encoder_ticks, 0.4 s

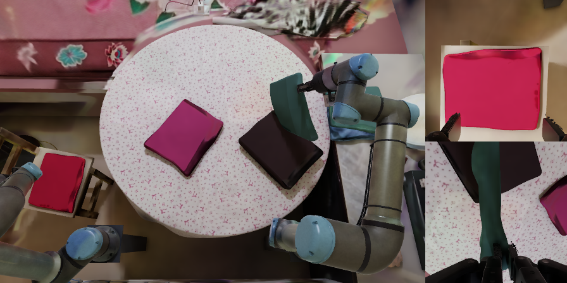R joints 77 -94 87 -98 -71 -26, 555 -364 417, 30 26 -92, -31 94 17, 10. L joints 135 -74 128 -150 -98 -34, 267 861 3, 16 -4 -99, -97 19 -16, 88. Camera -2 0 1355, 34 -2 -94, 0 -100 2
2920,976,3040,933,1235,1747,10,3583,1211,3501,340,928,1662,88

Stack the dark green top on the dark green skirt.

2758,989,3024,959,1249,1686,0,3583,1211,3501,340,928,1662,88
